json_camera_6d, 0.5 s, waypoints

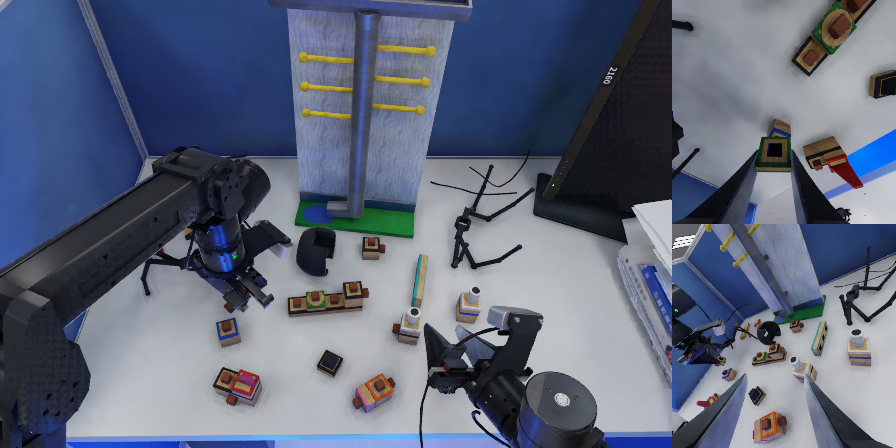R 148 147 616, -41 -51 76, 82 17 55, 59. L -155 112 702, -1 66 75, 72 53 -45, 31. Camera 703, 1 -65 -76
{"right": {"position": [0.148, 0.147, 0.616], "rotation": [0.408, -0.844, -0.349, 0.817, 0.167, 0.552], "gripper": 0.059}, "left": {"position": [-0.155, 0.112, 0.702], "rotation": [0.695, -0.531, 0.484, 0.718, 0.527, -0.454], "gripper": 0.031}}

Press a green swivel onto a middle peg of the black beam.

{"right": {"position": [0.093, 0.114, 0.644], "rotation": [0.601, -0.774, -0.197, 0.609, 0.286, 0.740], "gripper": 0.058}, "left": {"position": [-0.052, 0.077, 0.681], "rotation": [0.252, -0.823, 0.509, 0.909, 0.021, -0.415], "gripper": 0.000}}
